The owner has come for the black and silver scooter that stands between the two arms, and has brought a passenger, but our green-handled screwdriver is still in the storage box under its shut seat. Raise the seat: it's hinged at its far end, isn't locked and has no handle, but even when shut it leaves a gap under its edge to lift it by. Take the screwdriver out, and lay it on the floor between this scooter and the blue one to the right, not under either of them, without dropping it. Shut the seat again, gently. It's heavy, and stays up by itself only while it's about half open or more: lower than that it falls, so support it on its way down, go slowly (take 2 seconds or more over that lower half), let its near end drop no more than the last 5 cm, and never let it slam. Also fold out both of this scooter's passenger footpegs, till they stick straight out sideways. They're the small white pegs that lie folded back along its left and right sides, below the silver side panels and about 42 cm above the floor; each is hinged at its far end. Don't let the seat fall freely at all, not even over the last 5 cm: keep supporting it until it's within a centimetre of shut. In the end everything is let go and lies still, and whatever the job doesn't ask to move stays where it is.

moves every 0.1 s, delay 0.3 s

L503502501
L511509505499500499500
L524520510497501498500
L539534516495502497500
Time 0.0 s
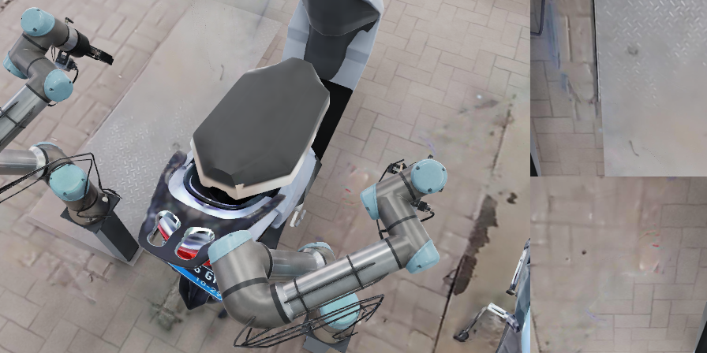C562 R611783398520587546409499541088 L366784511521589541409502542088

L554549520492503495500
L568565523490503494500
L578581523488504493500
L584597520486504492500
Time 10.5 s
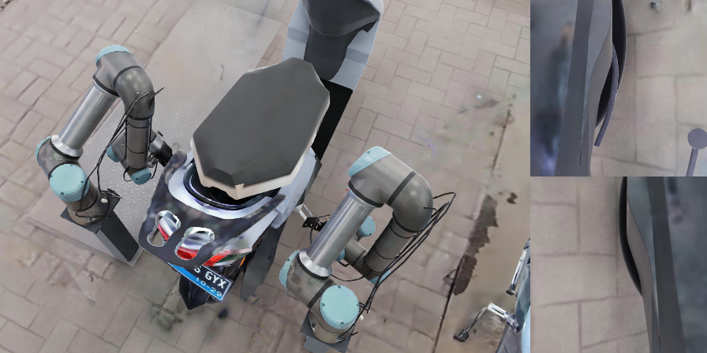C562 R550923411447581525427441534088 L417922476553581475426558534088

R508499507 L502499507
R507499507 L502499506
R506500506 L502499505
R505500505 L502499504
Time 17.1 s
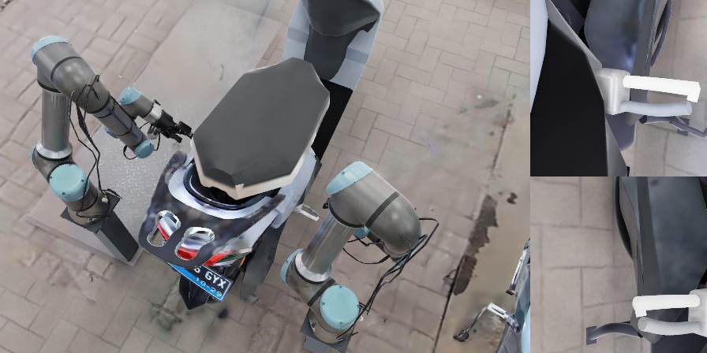C562 R568901421447581525427441534088 L428886496564576489428564525088

L546393475489480470500
L539390470486482468500
L531391467484485468500
L523395465482488468500
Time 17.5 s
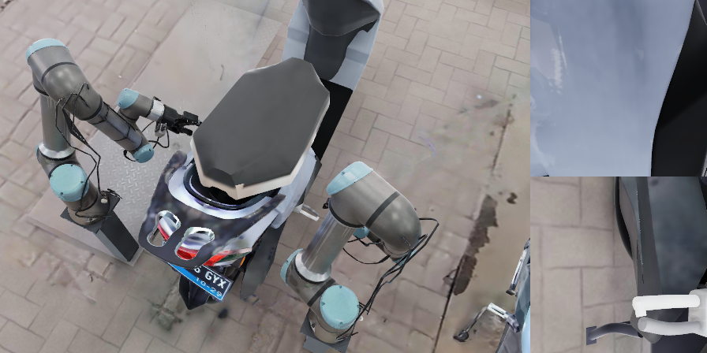C562 R568901421447581525427441534088 L441864494579562501438578512088

L515402465481491469500
L508412466481494472500
L503424470483496475500
L500438475485497480500
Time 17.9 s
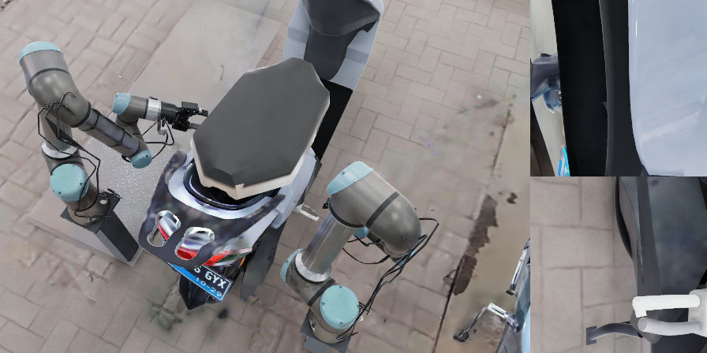C562 R568901421447581525427441534088 L451836486593536507464593493088

L498455481489498485500
L498471488493499491500
L499484493496500495500
L499492496498500497500
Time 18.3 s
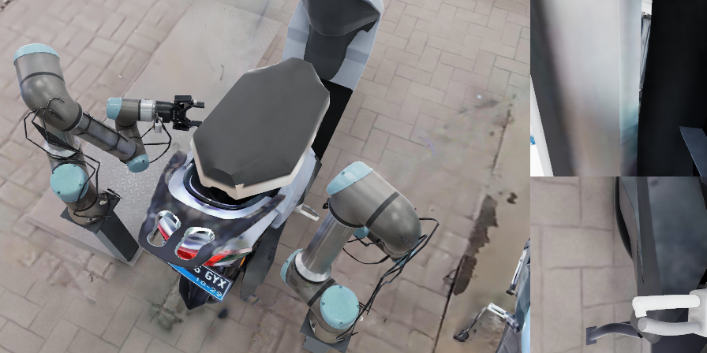C562 R568901421447581525427441534088 L452820480598519507482597481088

L499496498
L499498499
hold
hold
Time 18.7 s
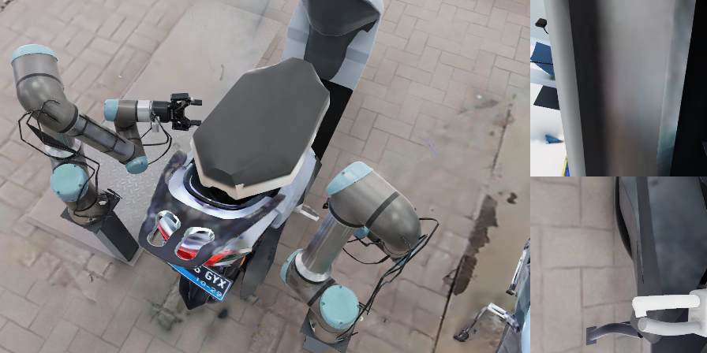C562 R568901421447581525427441534088 L452814478599513507488597477088

hold
hold
L506501500
L512502500
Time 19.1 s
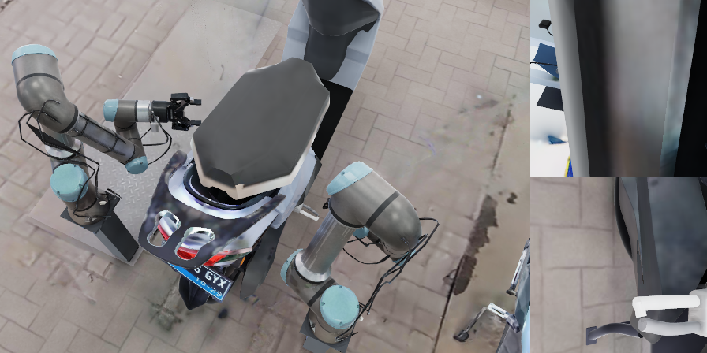C562 R568901421447581525427441534088 L452814478599513507489597477088

L517502500
L520501501
L518501501
L518501501
L517501501
L516501500
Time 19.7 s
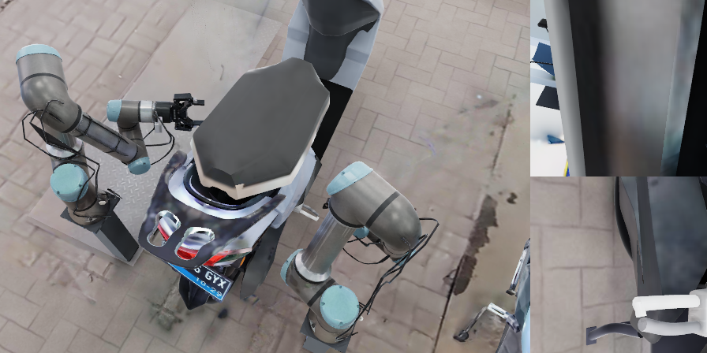C562 R568901421447581525427441534088 L455814478599513507489597477088

L515501500
L514501500
L513501500
L512501501
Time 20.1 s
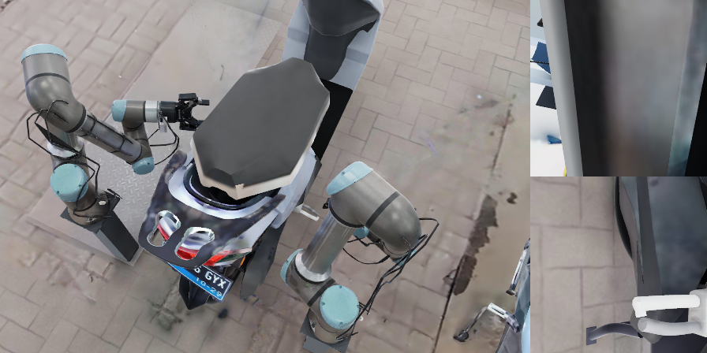C562 R568901421447581525427441534088 L459815478599513507489597477088

L511501501
L509501500
L508501500
L507501500
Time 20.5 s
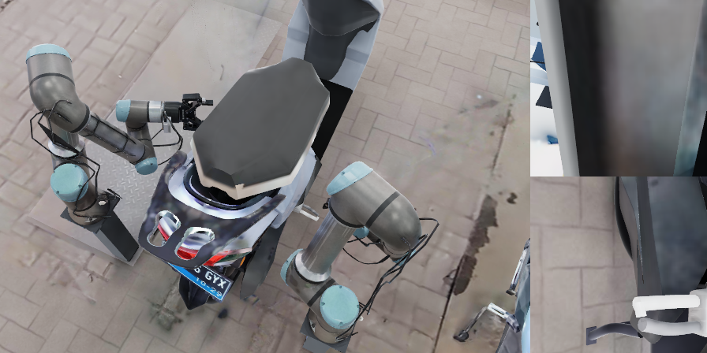C562 R568901421447581525427441534088 L462815478599513507489597477088

L507501500
L507500500
L506500500
L506500500
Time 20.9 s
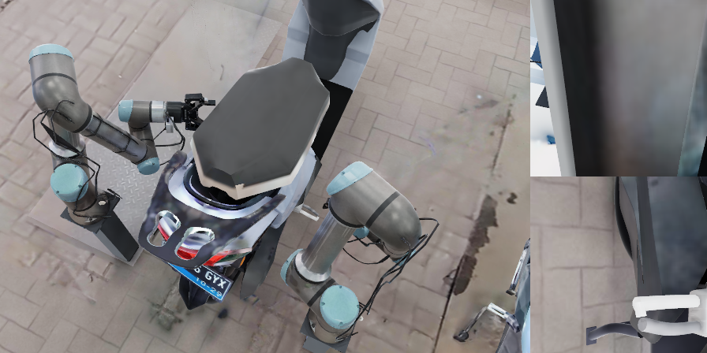C562 R568901421447581525427441534088 L464815478599513507489597477088

L505500500
L505500500
L505500500
L505500500
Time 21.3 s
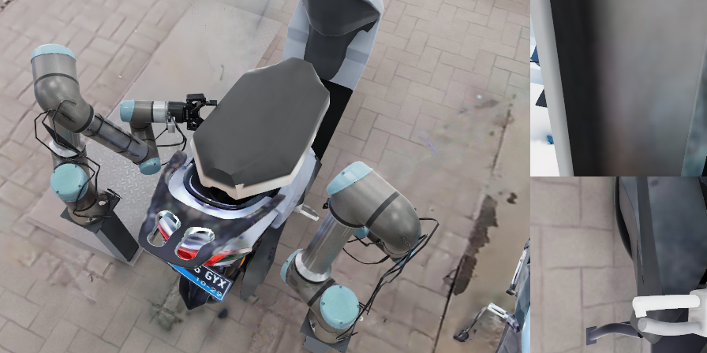C562 R568901421447581525427441534088 L465816478599513507489597477088

L505500501
L505500501
L505500501
L505500500
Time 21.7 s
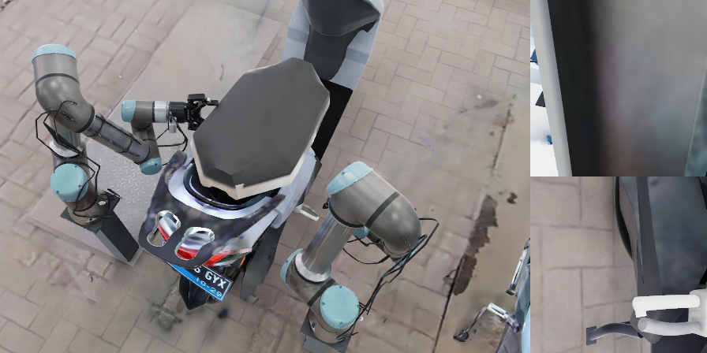C562 R568901421447581525427441534088 L466816478599513507489597477088

L505500500
L505500500
L504500500
L503500500
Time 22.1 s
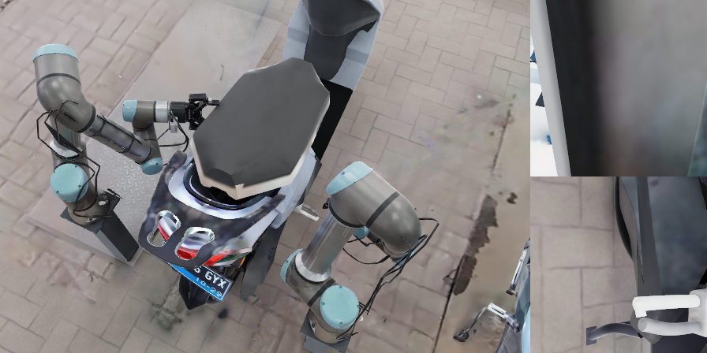C562 R568901421447581525427441534088 L467816479599513507489597477088

hold
hold
hold
hold
